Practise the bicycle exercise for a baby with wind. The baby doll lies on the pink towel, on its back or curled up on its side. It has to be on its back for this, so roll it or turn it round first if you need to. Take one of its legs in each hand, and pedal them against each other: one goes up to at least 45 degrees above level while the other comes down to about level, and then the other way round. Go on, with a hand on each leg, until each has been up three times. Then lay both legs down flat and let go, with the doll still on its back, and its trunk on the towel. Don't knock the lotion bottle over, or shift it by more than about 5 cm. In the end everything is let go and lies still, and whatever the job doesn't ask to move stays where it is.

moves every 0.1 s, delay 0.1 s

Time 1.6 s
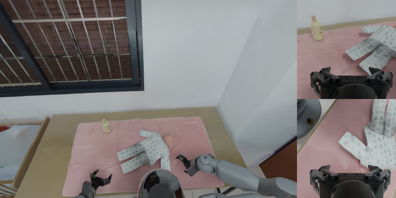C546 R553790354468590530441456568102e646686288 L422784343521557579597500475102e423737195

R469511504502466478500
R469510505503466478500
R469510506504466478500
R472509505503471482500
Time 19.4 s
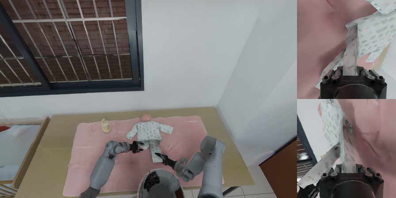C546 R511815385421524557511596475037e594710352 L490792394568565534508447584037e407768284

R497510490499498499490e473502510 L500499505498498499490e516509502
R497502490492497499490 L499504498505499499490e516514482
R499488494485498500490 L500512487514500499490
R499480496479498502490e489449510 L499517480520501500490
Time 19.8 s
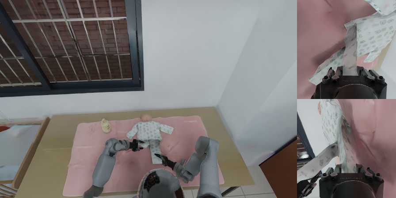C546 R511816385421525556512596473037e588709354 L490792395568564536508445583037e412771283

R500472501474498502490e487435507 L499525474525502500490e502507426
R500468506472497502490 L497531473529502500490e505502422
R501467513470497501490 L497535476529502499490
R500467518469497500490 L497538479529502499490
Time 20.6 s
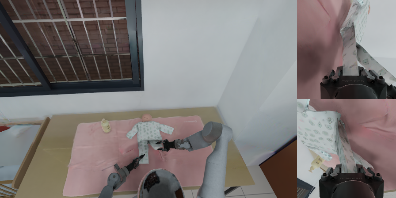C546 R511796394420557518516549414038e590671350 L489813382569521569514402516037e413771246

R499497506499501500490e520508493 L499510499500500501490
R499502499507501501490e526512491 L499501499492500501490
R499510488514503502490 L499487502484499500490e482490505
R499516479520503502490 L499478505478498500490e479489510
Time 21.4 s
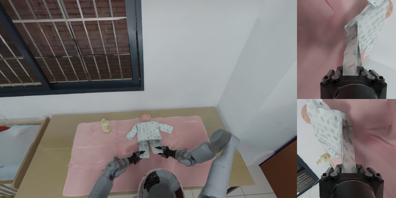C546 R512804390420540544511582444036e603690348 L491802385569548554510420559037e405769259

R494539477522499497490e468557514 L499474527473497500490
R494537480519499497490e465554510 L500480527476497499490e529506562
R494530484512498497490 L500488521482497498490e530507544
R494522487507499499490 L500493516488497498490
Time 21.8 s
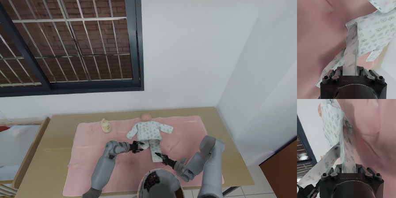C546 R512815385421524557512596475036e593710352 L491792394568565534509447584037e410770284

R495509489499498500490e478505507 L499501506497498499490
R496501490492498500490e475485512 L499506498505499499490
R497489492485497500490 L497515487514499500490e503513455
R498479494479497502490 L497520480520500501490e505514438
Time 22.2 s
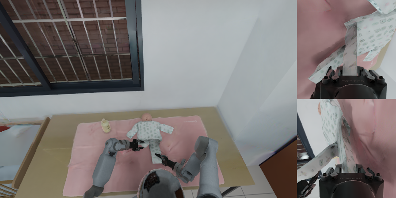C546 R511816385421525556512596473037e587709354 L491791395568563536508444583037e413771283

R500471500474497503490e493435505 L498527475525501500490
R500467505471498503490e493430500 L497532473528502500490
R499467511470497500490 L496537476529502500490
R499468517469497499490 L496539479529502500490
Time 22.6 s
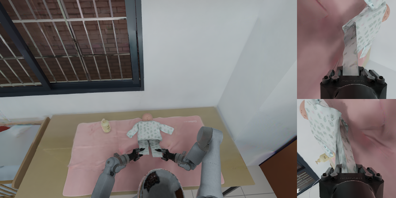C546 R512805388420543541511578439037e586686355 L490801387568545558512415552037e414774257

R499473520473496499490e506459488 L497538485525502499490e492491477
R499478520478496499490e531485484 L498536489522502499490e484491497
R499485517485498500490 L498529493515502500490
R499490514490499501490 L498522496508501500490
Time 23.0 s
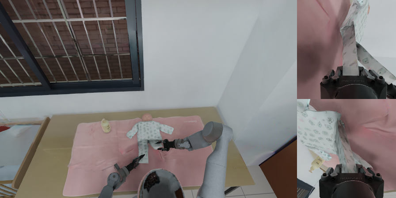C546 R512796395420557518516549414037e590670350 L489813382570521569514402516037e412771246

R499497506499501501490e521509493 L498510499500500501490e488495507
R499502498507502501490 L499501500492499501490e482491505
R499510487514503502490 L499488503484499502490
R499517478520502501490e529527492 L500479505478498501490
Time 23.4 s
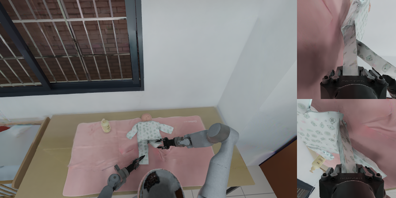C546 R511795397420556520516553416037e598674348 L490814382570523567513403520037e409769249

R498526470524503502490e527542495 L500469511474497500490
R497530468527503503490 L500464516471497500490e490499537
R496535469527502501490 L500464522469497500490e494502557
R495539472525500498490e475559515 L500466526469497500490
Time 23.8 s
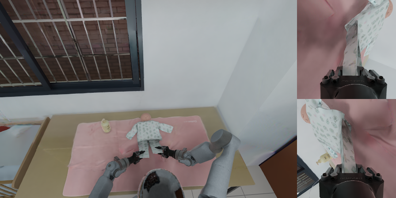C546 R512804390420540544511582445036e603690348 L491802385569548554510419558038e406769259

R494541476523499496490e461558517 L499474527472496500490
R492544479523498494490 L499481527475496499490e527505563
R493535483514498495490 L500489521482498499490e528505545
R494525486506498496490e473524506 L500494516488498498490
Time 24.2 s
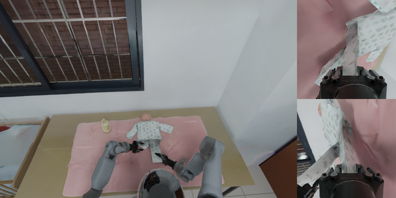C546 R512817385422525558514596478037e594712352 L491792394568565534508447584038e410771284

R494513489501498498490e470508509 L499502506497498499490
R494510488499497498490 L498508497505498499490
R495507488498498499490 L498515486514499500490
R495505489e484501505 L498520479520501501490e504513438
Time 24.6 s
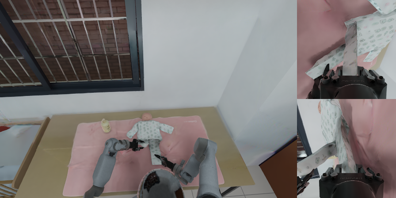C546 R511821385423524559517597483037e586716353 L491791395568563537507444583038e413772283

R496504489e483500505 L497527475525502501490e506509426
R496504489498497500490 L497532474528502500490
R497503491 L497536476529502500490
R497503492 L496538480529502499490
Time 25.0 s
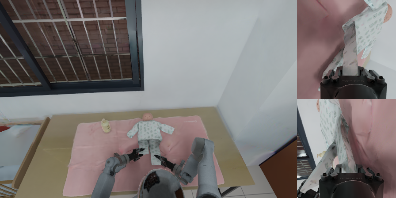C546 R511821384423524558517597483037e583716354 L490801386568546557513415552037e414774257

R497503493 L496541486527502500490e492491477
R498502494 L495543491526502502490e485492498
R498502494 L496537494518502505490
R497502494 L496530497509500506490
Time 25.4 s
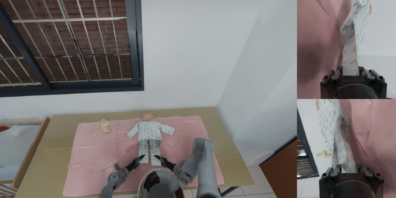C546 R511821384422524558517597482036e583716354 L490814382570522568516402515037e413771246

R497502494 L496519499502500505490e491497506
R497502494 L497513499e491496505
R497502495 L497510499
R497502495 L497509500
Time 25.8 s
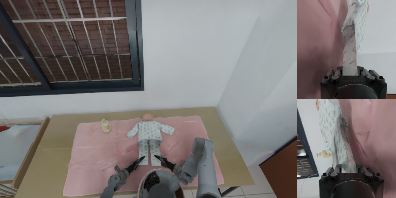C546 R511821384422525558517597482036e583716354 L490817381569520569520402508037e411771248

R497502495 L497509500
R497502495 L497509500
R497502495 L497509500
R497502495 L497509500
R497502495 L497509500
R497502495 L497509500
R497501495 L497509500
R497501495 L497509500
R497502495 L497509500
R497499495499500500519 L497506500499499501517
R497496495499500500519 L497503500499499501517
R502495491499499501516 L493502496499499501515
R509498490499500500506 L487498495e482489498
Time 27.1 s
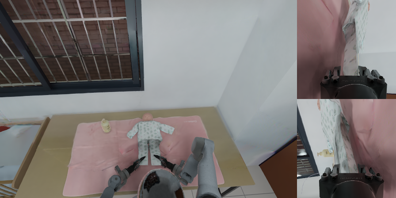C546 R510820382422524557517597482050e583715354 L490818380570522568521403509051e410770247

R522497486 L477496488e474482493
R529493482 L472495482
R533489481 L470493479
R532486481500501499500 L468489481
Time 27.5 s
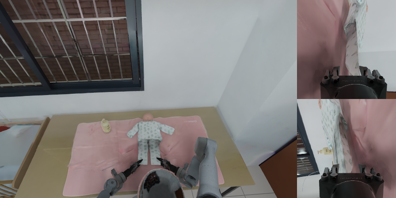C546 R517818375421525556517597481054e587712354 L483816372570522568521403510054e402763242

R532477481497501495500e507465502 L469476482
R531466482494502491500e502445505 L470466483e468461483
R526460485493502491500 L474461485e469458487
R523461486493501491500 L477463486
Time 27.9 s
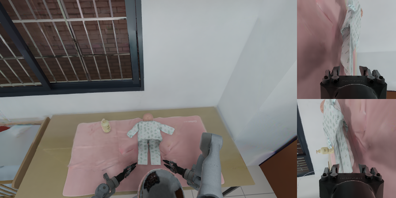C546 R529808367424535554525593475054e590699354 L472806362570522568521403511054e392750234

R518471491496501493500 L484473492
R512480496498501496500 L488482497
R507491499 L491491501
R504496502 L493497505
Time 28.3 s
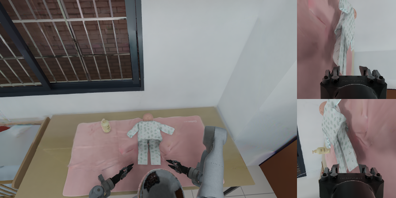C546 R535799362427545552533589469054e589682353 L468797357570522568521403510054e386740230

R503499503 L494499506
R503499503 L494500505
R503499503 L494500505
R503499503 L494500505
R502499503 L495500504
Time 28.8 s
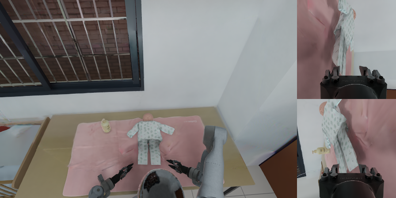C546 R535798362427545552533589469054e589681353 L468797358570522568521403510054e386739230

R501499502 L497500503
R501499501 L498500502
hold
hold
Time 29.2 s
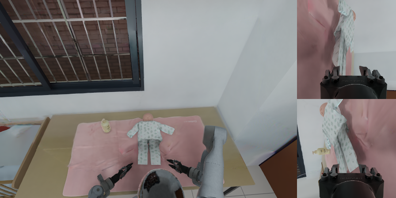C546 R535798363428545553533589469054e589681353 L467796358569522569521403510054e386739230

hold
hold
hold
hold
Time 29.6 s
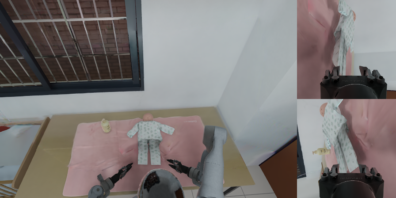C546 R535798363428545553533589469054e589681353 L467796358569522569521403510054e386739230

hold
hold
hold
hold
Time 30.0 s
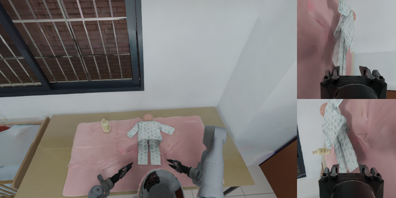C546 R535798363428545553533589469054e589681353 L467796358569522569521403510054e386739230

hold
hold
hold
hold
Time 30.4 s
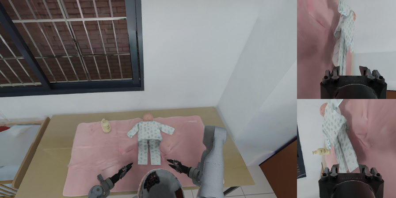C546 R535798363428545553533589469054e589681353 L467796358569522569521403510054e386739230

done
